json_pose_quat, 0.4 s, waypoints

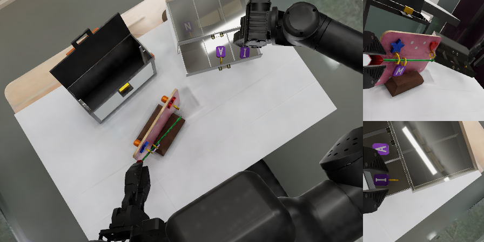R 399 -357 102, 10 -7 -99, -60 -80 0, 29. L 263 73 116, 69 -56 -45, -64 -19 -74, 18. Camera 145 22 1338, 14 -9 -99, -54 -84 0
{"right": {"position": [0.399, -0.357, 0.102], "rotation": [0.019, 0.948, -0.313, 0.060], "gripper": 0.029}, "left": {"position": [0.263, 0.073, 0.116], "rotation": [0.079, -0.571, 0.633, -0.517], "gripper": 0.018}}

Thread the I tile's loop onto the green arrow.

{"right": {"position": [0.406, -0.361, 0.102], "rotation": [0.017, 0.945, -0.322, 0.050], "gripper": 0.030}, "left": {"gripper": 0.000}}
